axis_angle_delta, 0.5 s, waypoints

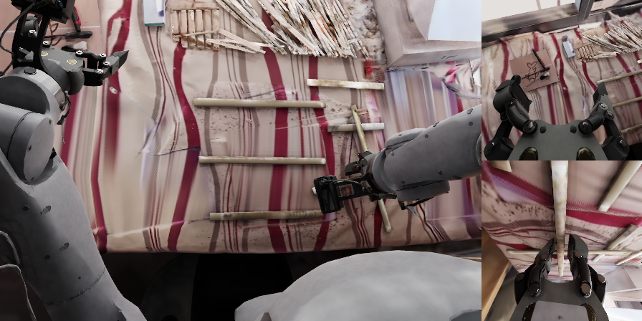R 267 -174 15, 5 -6 -100, 97 23 3, 25. L 451 348 217, 77 -21 -60, -25 -97 1, 121. Camera 152 204 852, 18 -15 -97, -2 -99 15

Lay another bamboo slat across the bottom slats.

right position: -0.2 0.0 0.0; rotation: -0.18 0.90 0.39 0.4; gripper: 0.0
